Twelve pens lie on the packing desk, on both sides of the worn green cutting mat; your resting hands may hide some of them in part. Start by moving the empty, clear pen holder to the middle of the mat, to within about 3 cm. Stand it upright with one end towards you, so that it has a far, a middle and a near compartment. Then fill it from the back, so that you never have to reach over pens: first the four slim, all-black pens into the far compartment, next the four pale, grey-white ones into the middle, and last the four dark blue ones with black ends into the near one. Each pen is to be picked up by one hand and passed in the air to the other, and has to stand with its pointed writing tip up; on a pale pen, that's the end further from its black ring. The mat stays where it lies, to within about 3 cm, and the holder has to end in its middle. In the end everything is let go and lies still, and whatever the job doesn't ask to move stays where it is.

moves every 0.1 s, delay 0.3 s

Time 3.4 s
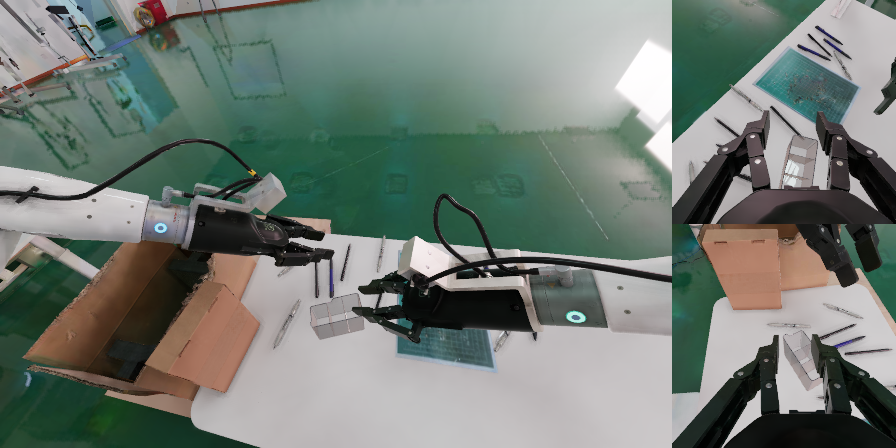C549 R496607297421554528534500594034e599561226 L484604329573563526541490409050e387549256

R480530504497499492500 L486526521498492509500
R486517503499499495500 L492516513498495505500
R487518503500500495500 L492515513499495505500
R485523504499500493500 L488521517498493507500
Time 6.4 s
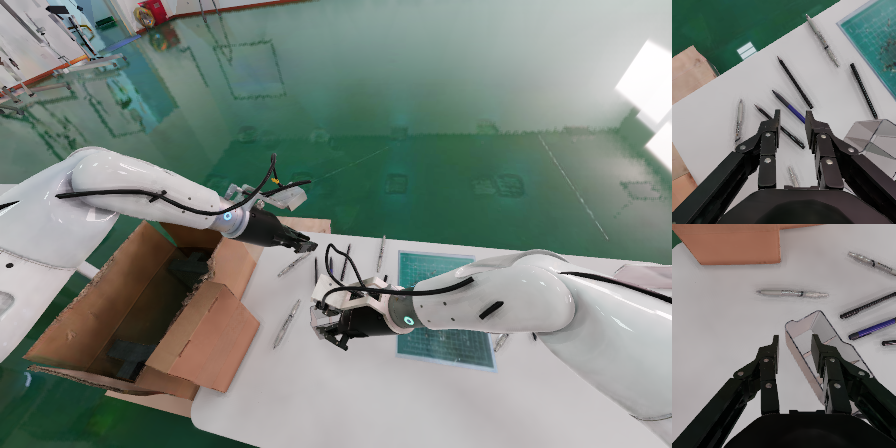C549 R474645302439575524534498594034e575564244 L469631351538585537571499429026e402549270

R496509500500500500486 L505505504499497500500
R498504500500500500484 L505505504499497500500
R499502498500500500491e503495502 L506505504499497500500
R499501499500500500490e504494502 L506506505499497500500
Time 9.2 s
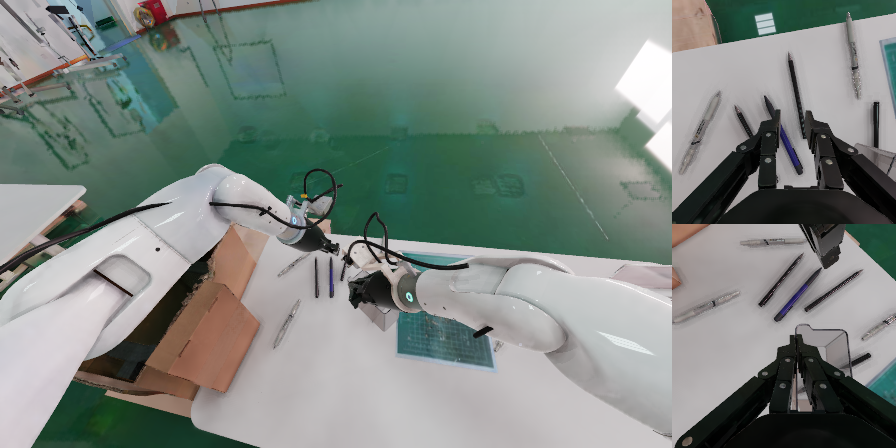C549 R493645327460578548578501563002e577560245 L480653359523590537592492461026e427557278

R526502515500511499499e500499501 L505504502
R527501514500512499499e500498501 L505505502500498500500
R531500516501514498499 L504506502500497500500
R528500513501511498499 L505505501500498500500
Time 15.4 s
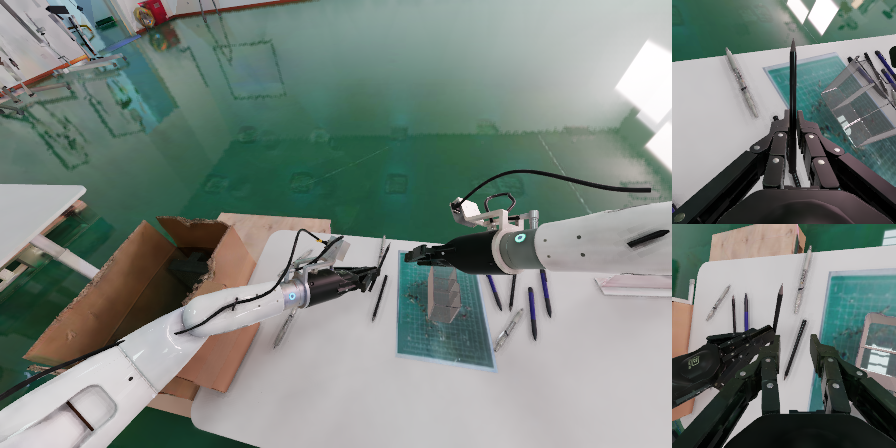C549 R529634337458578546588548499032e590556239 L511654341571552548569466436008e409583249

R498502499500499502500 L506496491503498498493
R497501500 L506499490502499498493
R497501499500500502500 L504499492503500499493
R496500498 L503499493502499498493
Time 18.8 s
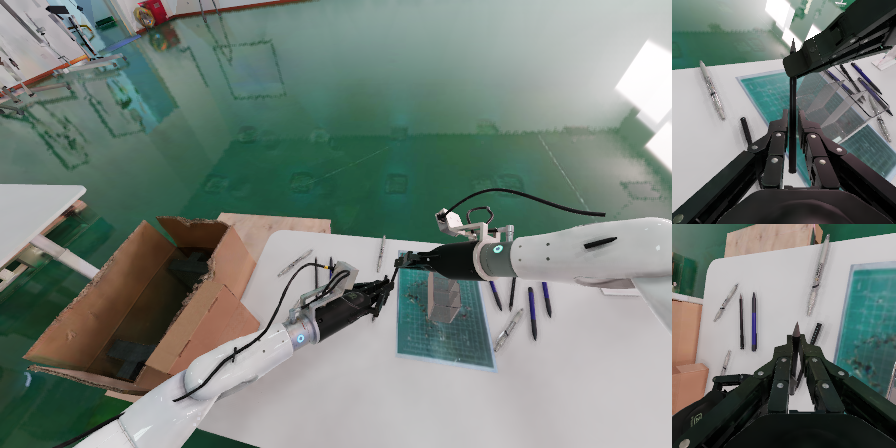C549 R521643340451574546584555501008e582561241 L518651331574539555567469432017e411592232

R509489506510496497493 L486500509492504508500
R517484508514495495493e523502481 L488505513490503511500
R521481509516494494493e524502478 L489507514490503513500
R524477508517495494493 L490509513490500515500
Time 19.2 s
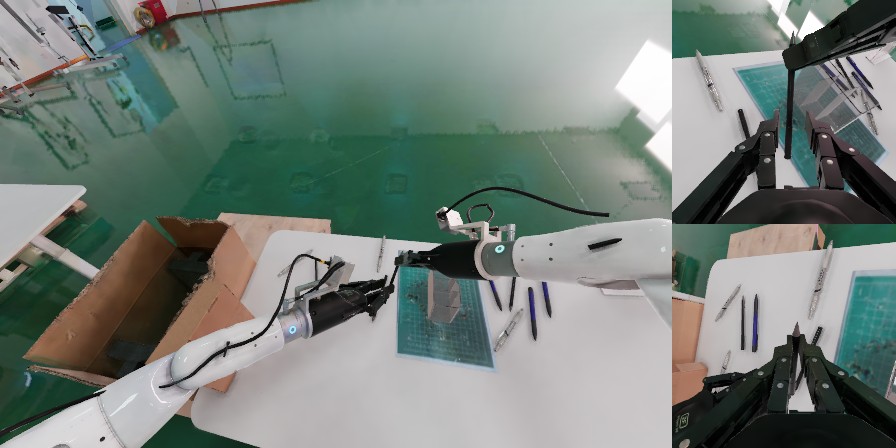C549 R522640341450572548584553506008e584562240 L515650329574546548566463434028e404585240

R525475507517496493493 L492511511489498515500
R526474507517497492493 L498509508492498516500
R526475507516497492493 L499507507493495515500
R518484504510498495493 L502503504497498510500
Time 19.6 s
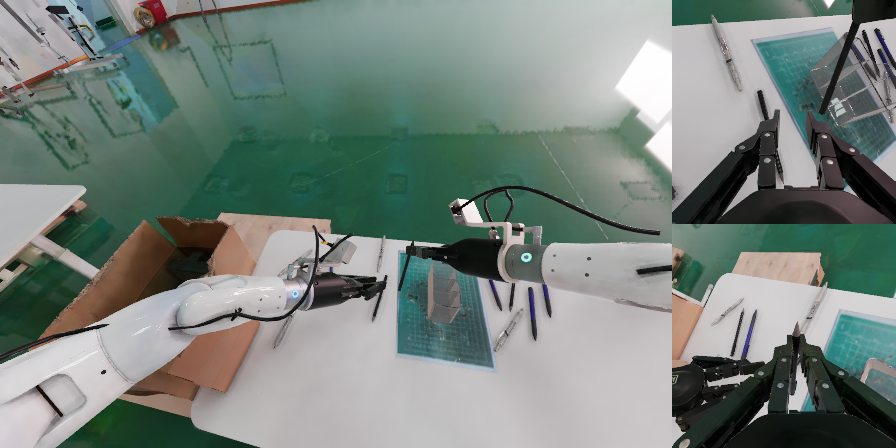C549 R530632344452564560587542525007e593563231 L511655333564567538572464441028e406574257

R516486502508499496493 L503502503498497508500
R514485501509499494493 L499506502497495510500
R516486502508500494493 L502503501498496509500
R512491502506499496493 L502501502498497506500
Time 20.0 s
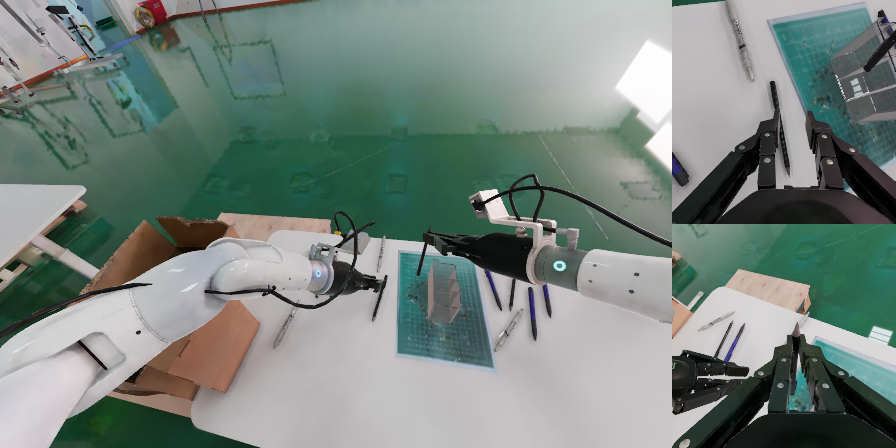C549 R538623346455556569589527536007e599564223 L510658335549580534581472449028e418569268

R511494501506499496493 L500502501499498506500
R510494500505500496493 L501500501499497506500
R508495500504500496493 L502500500499497505500
R508496501504500497493 L501499502500498504500
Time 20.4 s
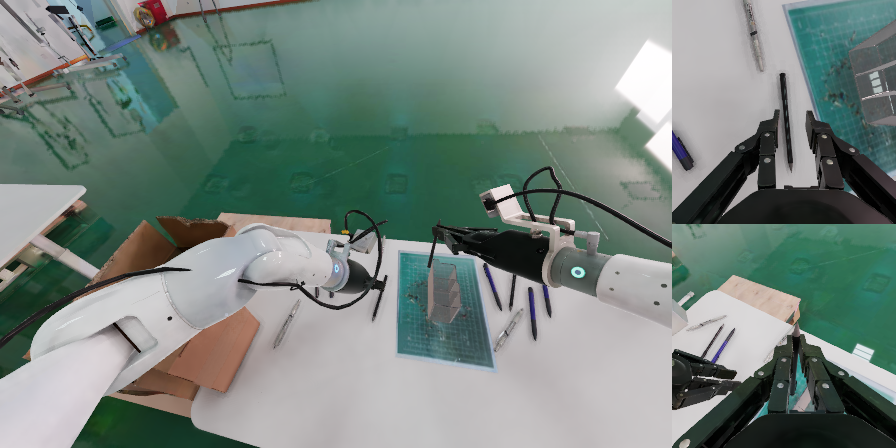C549 R543618346457552574590517540007e602565219 L510660335537587533587480455028e427568273

R507497500504500497493 L500500501500498504500
R507496500504500497493 L501500501499497504500
R507495500504500497493 L501500501499498504500
R506497500 L501499502500499503500
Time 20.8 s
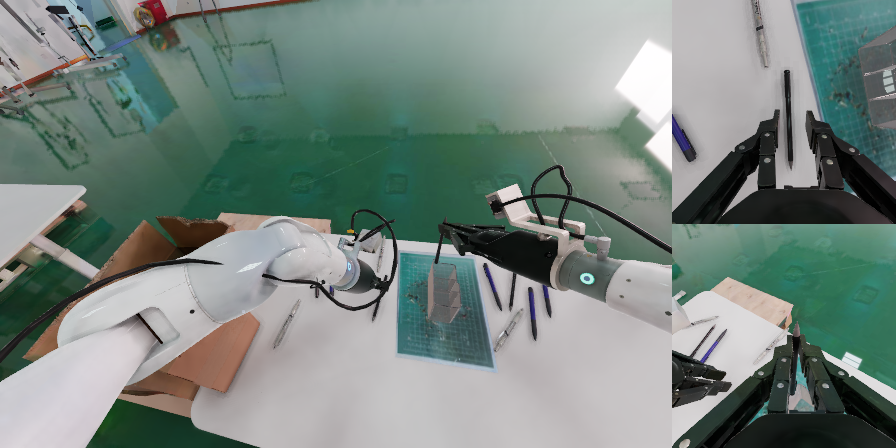C549 R546617346460549577591510541007e603565216 L510661335530589533590485459028e434566275

R503499501
hold
L499499502
L499499502
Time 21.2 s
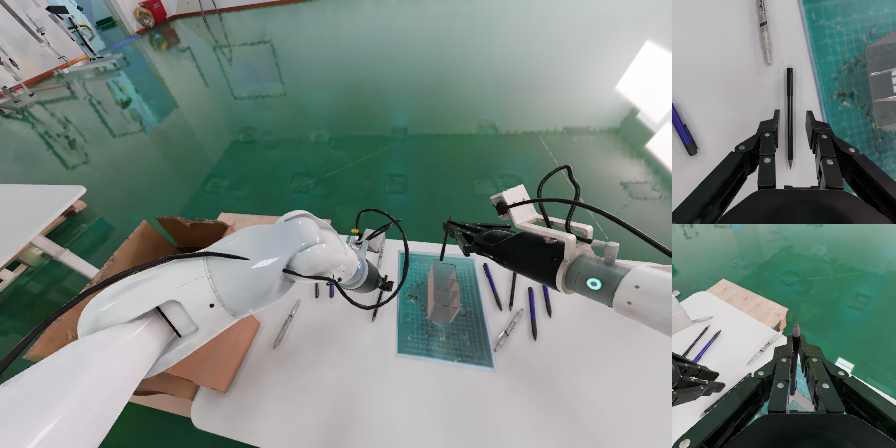C549 R548615346461547579591505542007e604566213 L510661335525591533591489461028e439565276

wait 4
R499514497 L501510500
R497529495501500501493 L502520499
R497538493 L503525496
R499536495 L504522496
R500529497 L504517497
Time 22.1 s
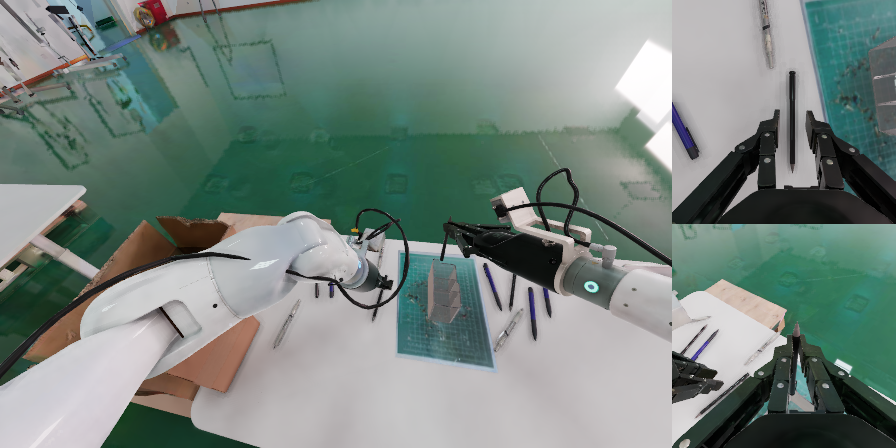C549 R548619346461546580591504542007e603568213 L510663336525591534592489462028e440566276

R498530496 L504514497
R496533495 L503513498
R495523495 L502509498
R496515497 L502506497500500500484
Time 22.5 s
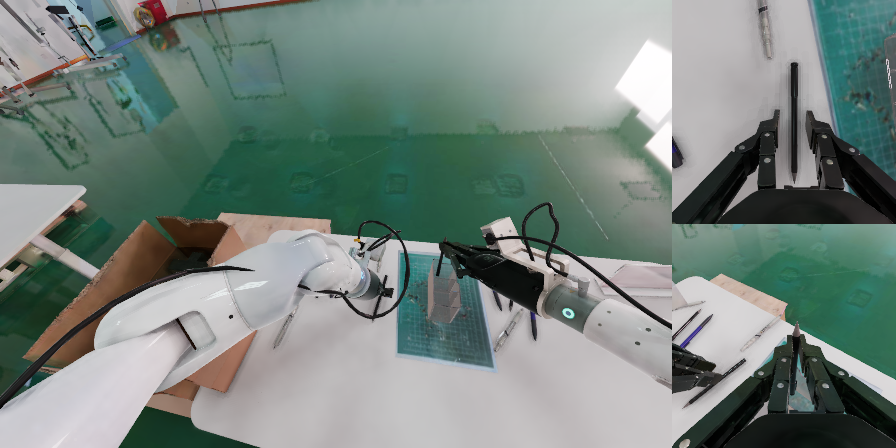C549 R548633344461546580591504542007e597576210 L511671335524591533592489462028e442570274

R499512500 L503505498501500500484e501496503
R497514497 L502504497500500500477e500494504
R497507498 L501500500500501500485
R498502499500499500525 L500500501500500500492
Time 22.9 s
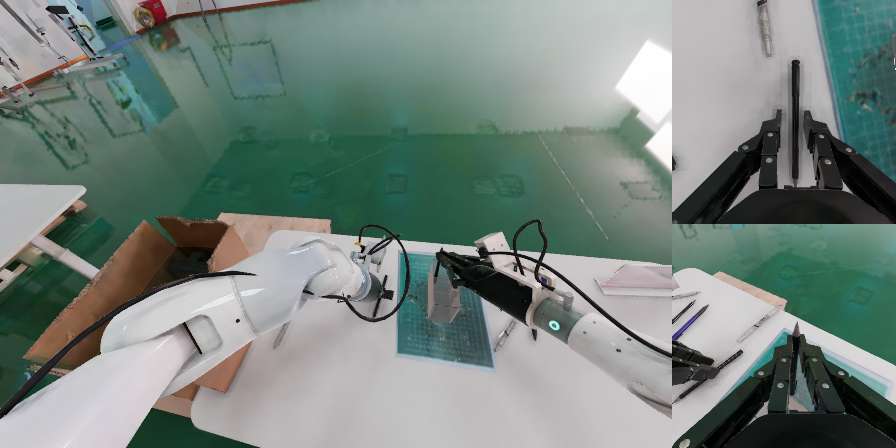C549 R547642343461546580591504541007e593581210 L511674335524591534592490462019e443571273

R499501499500499500525 L500500500500500500492
R501496496501499501520 L500496500500500500492
R503492492501499501505 L500491500
R507487485502498500500 L500483501
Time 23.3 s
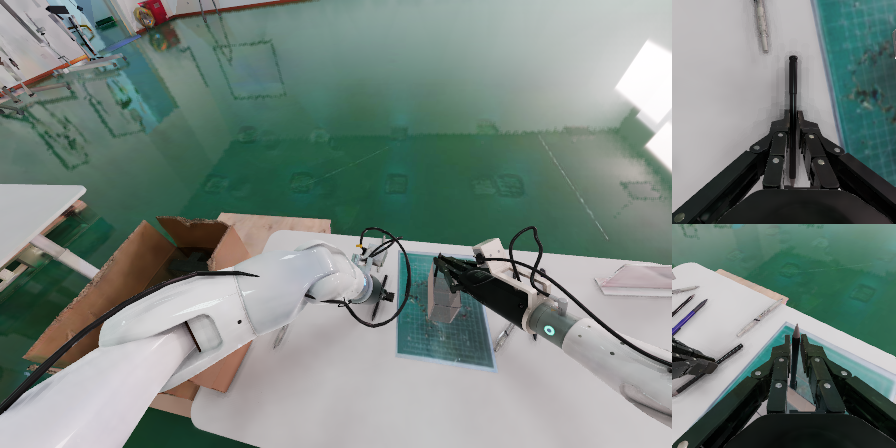C549 R547645342461546580591505542019e591583210 L511675334524591534592490462008e442569274

R509482480504497500500 L499477501498499499493
R507480477506496499500 L501471500495497498493e496478512
R502479477508494499500 L502469498494495497493
R496478477510493498500 L504467496492493496493
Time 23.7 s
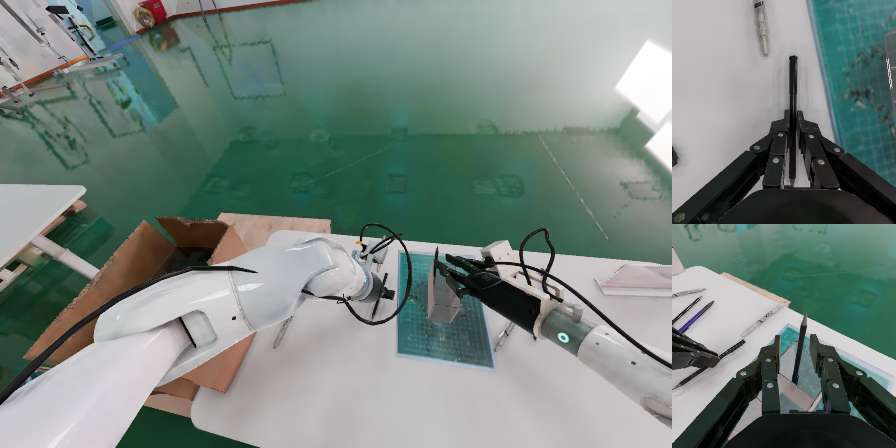C549 R548640338459543580590504544031e593583205 L511670334524591533592490462008e442567275

R493477476511493498500 L504467492489492495493
R487477475513492497500 L507464492488491494493
R486477476514492497500 L509463490488490493493
R482477475515492497500 L510463487487489492493
